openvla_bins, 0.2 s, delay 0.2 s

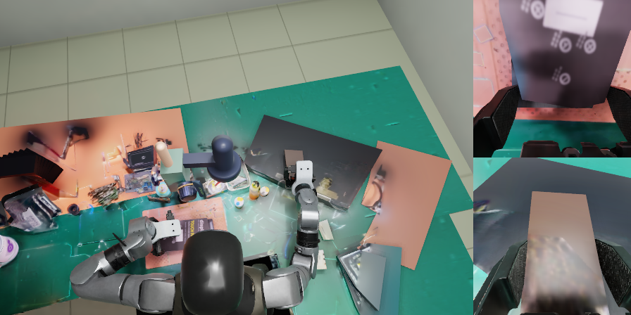R 195 36 1066, -4 -57 82, 100 -3 2, 59. L -239 259 1021, 9 40 91, 22 88 -41, 80. Camera 1066, 1 -40 -91

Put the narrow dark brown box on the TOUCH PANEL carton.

123 163 113 132 117 107 108 128 129 129 129 128 128 255
